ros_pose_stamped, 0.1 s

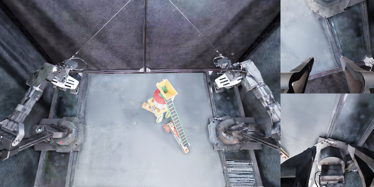R 192 -397 233, 0 0 -100, 35 -94 0, 58. L 187 400 234, 0 0 -100, 34 94 0, 59. Camera -188 18 1056, 40 2 -92, 0 -100 -2
right_pose: {position: {x: 0.1919, y: -0.3967, z: 0.2335}, orientation: {x: -0.984, y: -0.176, z: 0.001, w: 0.001}}
right_gripper: {position: 0.0579}
left_pose: {position: {x: 0.1865, y: 0.3996, z: 0.2340}, orientation: {x: -0.174, y: -0.985, z: 0.001, w: 0.000}}
left_gripper: {position: 0.0586}

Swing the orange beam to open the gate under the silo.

finished: true
